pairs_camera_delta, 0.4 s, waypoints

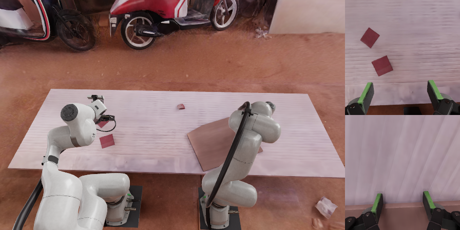R 626 125 1425, 1 55 84, 31 79 -52, 72. L -390 22 1023, 1 9 100, 100 2 -1, 91. Camera 1254, 0 -56 -83

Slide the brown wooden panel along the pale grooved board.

R: position x=-60 y=+37 z=-30 rotation rx=-1.0 ry=+0.6 rz=+2.4 grip=-1
